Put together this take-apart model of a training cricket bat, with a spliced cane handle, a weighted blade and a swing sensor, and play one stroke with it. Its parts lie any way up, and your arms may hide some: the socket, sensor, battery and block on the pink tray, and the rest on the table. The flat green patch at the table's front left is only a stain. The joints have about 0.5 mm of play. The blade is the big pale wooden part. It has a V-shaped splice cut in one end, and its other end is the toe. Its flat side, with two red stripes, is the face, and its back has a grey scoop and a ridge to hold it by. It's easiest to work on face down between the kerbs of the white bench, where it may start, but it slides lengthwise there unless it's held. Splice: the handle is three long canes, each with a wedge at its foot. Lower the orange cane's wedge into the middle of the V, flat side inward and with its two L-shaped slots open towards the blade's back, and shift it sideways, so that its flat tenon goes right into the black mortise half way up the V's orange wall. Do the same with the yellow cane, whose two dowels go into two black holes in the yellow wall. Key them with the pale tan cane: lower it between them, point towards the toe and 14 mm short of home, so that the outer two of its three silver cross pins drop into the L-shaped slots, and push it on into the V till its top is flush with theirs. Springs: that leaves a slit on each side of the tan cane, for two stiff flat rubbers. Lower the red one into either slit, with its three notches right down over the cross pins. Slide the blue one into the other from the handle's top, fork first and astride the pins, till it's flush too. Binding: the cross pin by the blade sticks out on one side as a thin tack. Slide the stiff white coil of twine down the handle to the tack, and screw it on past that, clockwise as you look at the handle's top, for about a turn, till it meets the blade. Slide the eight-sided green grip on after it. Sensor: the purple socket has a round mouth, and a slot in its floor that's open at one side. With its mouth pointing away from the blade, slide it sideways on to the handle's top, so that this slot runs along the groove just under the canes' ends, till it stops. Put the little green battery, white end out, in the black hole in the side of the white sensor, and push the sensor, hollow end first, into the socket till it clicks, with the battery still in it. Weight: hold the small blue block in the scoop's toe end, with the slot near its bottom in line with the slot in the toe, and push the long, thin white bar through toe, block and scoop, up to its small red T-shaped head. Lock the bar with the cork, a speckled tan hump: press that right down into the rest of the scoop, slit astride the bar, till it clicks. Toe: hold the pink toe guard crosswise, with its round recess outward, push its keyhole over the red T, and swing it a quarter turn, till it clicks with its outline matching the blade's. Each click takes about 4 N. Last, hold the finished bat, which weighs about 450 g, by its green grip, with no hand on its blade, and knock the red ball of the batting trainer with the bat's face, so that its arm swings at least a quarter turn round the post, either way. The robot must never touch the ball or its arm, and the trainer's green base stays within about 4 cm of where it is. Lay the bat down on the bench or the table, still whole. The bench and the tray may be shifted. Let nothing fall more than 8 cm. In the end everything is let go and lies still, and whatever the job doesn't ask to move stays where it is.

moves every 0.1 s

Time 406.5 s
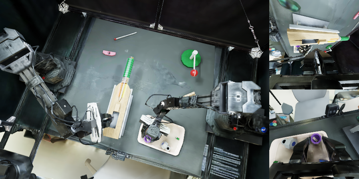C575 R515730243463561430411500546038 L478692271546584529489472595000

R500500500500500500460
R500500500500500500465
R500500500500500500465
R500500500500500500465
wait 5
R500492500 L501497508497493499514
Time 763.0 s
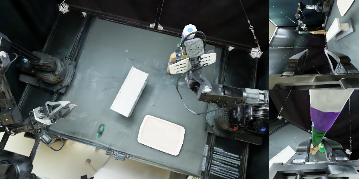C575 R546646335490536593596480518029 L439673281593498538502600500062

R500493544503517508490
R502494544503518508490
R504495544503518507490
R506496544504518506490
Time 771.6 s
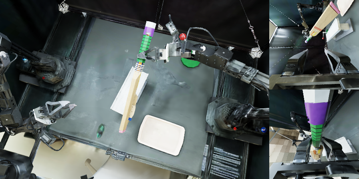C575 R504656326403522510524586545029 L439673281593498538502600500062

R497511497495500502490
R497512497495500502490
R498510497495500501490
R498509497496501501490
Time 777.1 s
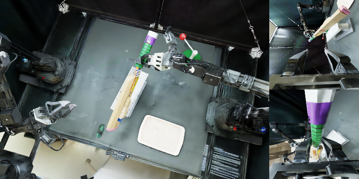C575 R504668325419548533556580521029 L439673281593498538502600500062

R499481506504502499490
R499483507503503498490
R498483508502504497490
R498486509501505495490
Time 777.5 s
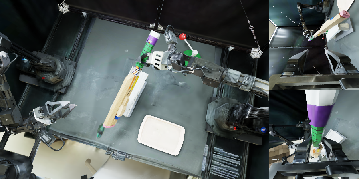C575 R505668326424555535563577514029 L439673281593498538502600500062

R499490511499506493490
R499494511497506491490
R500496513496506491490
R501498514496507490490
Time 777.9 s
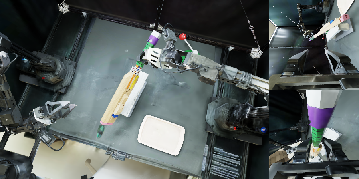C575 R506669327434567534572570501029 L439673281593498538502600500062

R502501516495507490490
R502502517495506490490
R503504518494506490490
R505506521493506490490
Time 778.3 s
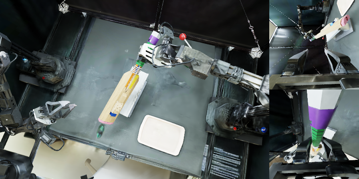C575 R507673329447580529580558486029 L439673281593498538502600500062

R506508522493506490490
R506509522493506491490
R507511523493505491490
R508513524492505490490
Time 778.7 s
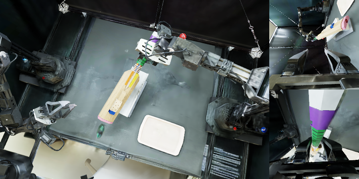C575 R508679332459589519585545472029 L439673281593498538502600500062

R508515524492504490490
R509517524491504490490
R510519524491503490490
R511521524491503491490
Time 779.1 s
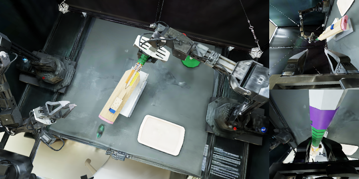C575 R510687335471596505588529461029 L439673281593498538502600500062

R511523524491502491490
R510523523490501491490
R511522522491500492490
R510518521493500494490
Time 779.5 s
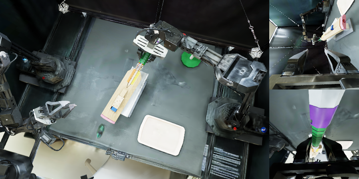C575 R512696338481598489589512455029 L439673281593498538502600500062

R508514519495500496490
R506507517
R506505516500500499490
R506504516500499499490
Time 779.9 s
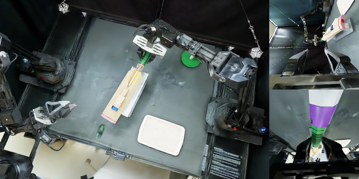C575 R512701339485597482589505455029 L439673281593498538502600500062

R506505516500500499490
R507504517500500499490
R506504516501500499490
R506504516501500500490
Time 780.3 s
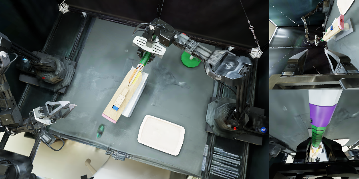C575 R513704339487596477589501454029 L439673281593498538502600500062

R506503516501500500490
R506500516
R506497516503500500490
R505496515504500501490
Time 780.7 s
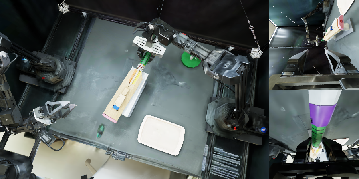C575 R513705339488596475589499455029 L439673281593498538502600500062

R505496514504500501490
R505496514504500501490
R505496514504500501490
R505496514504500501490
R505496514504500501490
R505496514504500501490
R505496514504500501490
R505496514504500501490
R504496512504500501490
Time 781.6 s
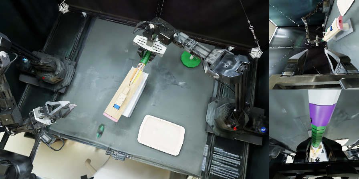C575 R514705341488596476589500455029 L439673281593498538502600500062

R502496509
R500496505
R500496502
R500497502
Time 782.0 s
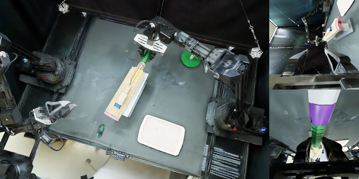C575 R514705342488597477589500454029 L439673281593498538502600500062

R500497502
R500497502
R500497502
R500497502
R500497501
R500497501
R500497501
R500497501
R500497501
R500498501500499501490
R500499502500498500490
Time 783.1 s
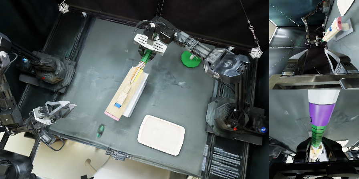C575 R514705343488597478590501455029 L439673281593498538502600500062

R501500503499497500490
R501503502498496499490
R501506500498496499490
R500508499498496499490
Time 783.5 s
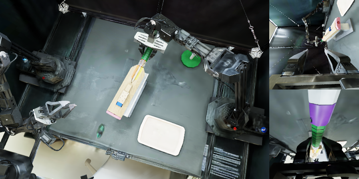C575 R515703345488597478591502458029 L439673281593498538502600500062

R500510497497496498490
R500511496496497497490
R499512496495498497490
R499513495495498497490
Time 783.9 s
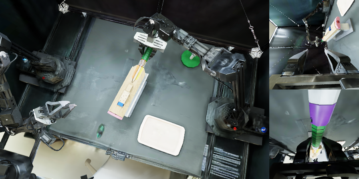C575 R515705345490596475592499460029 L439673281593498538502600500062

R499513494495499498490
R499512495496499498490
R499510495496499499490
R499510495496499499490
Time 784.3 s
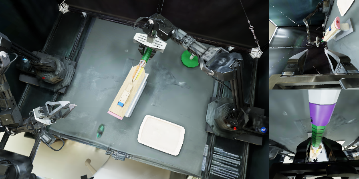C575 R515707345491596473592497460029 L439673281593498538502600500062

R498508495497499499490
R498508495497499499490
R499507495
R499507495
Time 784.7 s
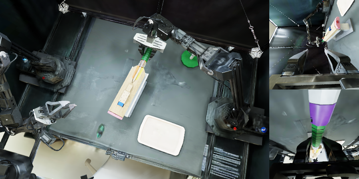C575 R515707345491595472592497460029 L439673281593498538502600500062

R499506496
R499506496
R500506495
R499506496
R499506496
R499506496
R499506495
R499506495
R499506495
R499506495
R499505495
R499503496
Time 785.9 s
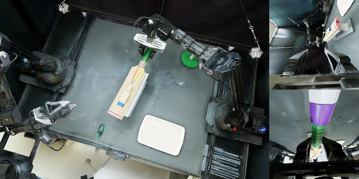C575 R515708345491595470592496460029 L439673281593498538502600500062

R499503496
R499503496
R499502497
R499502497
R499503496
R499503496
R499503496
R499503496
R499503496
R499502497
R500501497500498499490
R501501497
R501501496499497499490
R501500497499497499490
R500500497500497498490
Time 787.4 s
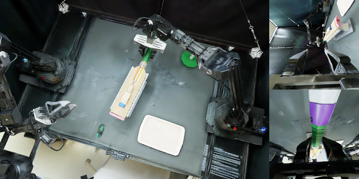C575 R516709345493595469592494462029 L439673281593498538502600500062

R499498498500497499490
R500499498
R500500497500498498490
R500500497
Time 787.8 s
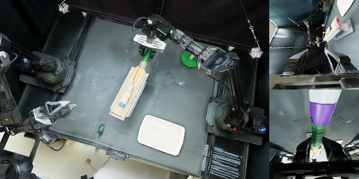C575 R516709345494595469593493463029 L439673281593498538502600500062

R500500497
R500500498
R500500497
hold
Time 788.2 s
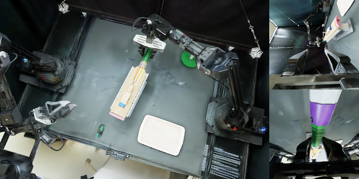C575 R516709345495595469593493463029 L439673281593498538502600500062

R500500498
R500500498
R500500498
R500500498
R500500498
R499500498
R500499498
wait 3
R499500498
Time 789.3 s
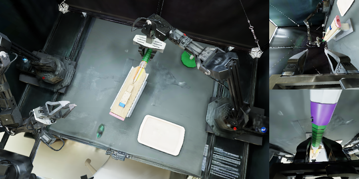C575 R516709345495595469593493463029 L439673281593498538502600500062

R499500498499501500525
R498500498499502500525
R498500499499503500521
R498500502500504500505
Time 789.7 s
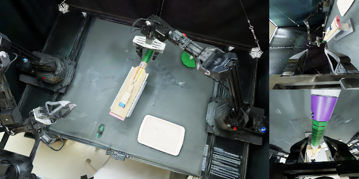C575 R516709343497595468593491464052 L439673281593498538502600500062

R498500504500504501500
R498500504500504501500
R499491507501504501500
R499483511501504501500
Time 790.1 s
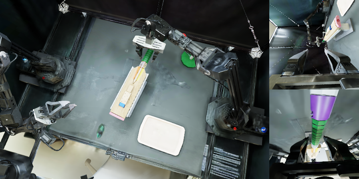C575 R516707343497595468593491464053 L439673281593498538502600500062

R500476512501503501500
R501475512500503501500
R509473507500504501500
R518470502500505501500
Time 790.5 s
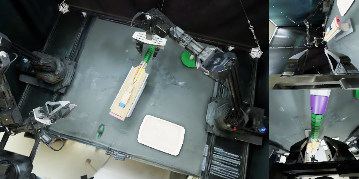C575 R517700344498595468593490465053 L439673281593498538502600500062

R525464496501505501500
R530461491501505502500
R532467486501506502500
R532473484501507502500
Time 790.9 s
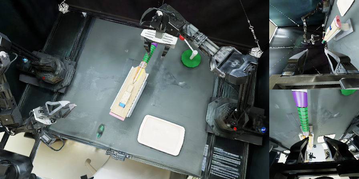C575 R526688338497595468592490463053 L439673281593498538502600500062

R525482489501506501500
R524486489501507501506
R525488488500508501506
R524487488500508501500
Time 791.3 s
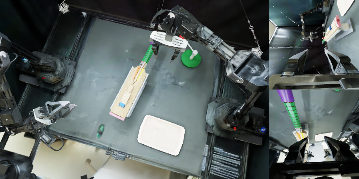C575 R534683332496595469591491460058 L439673281593498538502600500062

R516492495500507501500
R514495496500506501500
R513496496500506501500
R513496497500506501500
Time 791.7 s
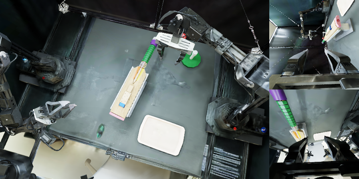C575 R539680328495595469590491458058 L439673281593498538502600500062

R511497498500506501500
R510498499500506500500
R509498500500506500500
R508498499500506500500
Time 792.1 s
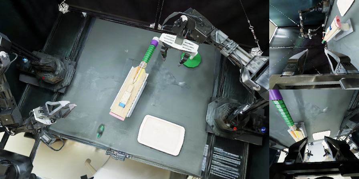C575 R541679326494595469590491456058 L439673281593498538502600500062

R508499500500506501500
R507499500500505501500
R505500502499505501500
R504501504499504500500
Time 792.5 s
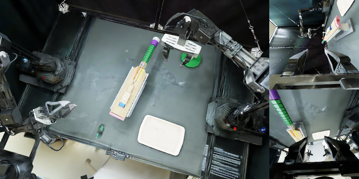C575 R543678325493595469589492455058 L439673281593498538502600500062

R502502505500504500500
R502503505500504500500
R502502504500504500500
R502502504499504500500
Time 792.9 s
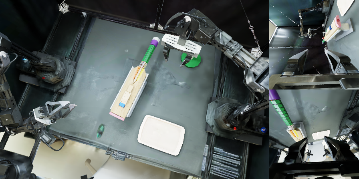C575 R543678325493595469589492455058 L439673281593498538502600500062

R502502504500504500500
R501502504500504500500
R501502504500504501500
R501502504500504501500
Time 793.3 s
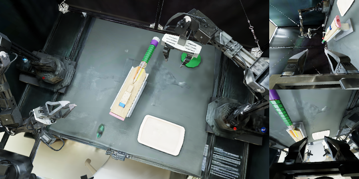C575 R543678325493595469589492455058 L439673281593498538502600500062

R501502504500504500500
R501502504499504500500
R501502504499504501500
R501503505500504500500
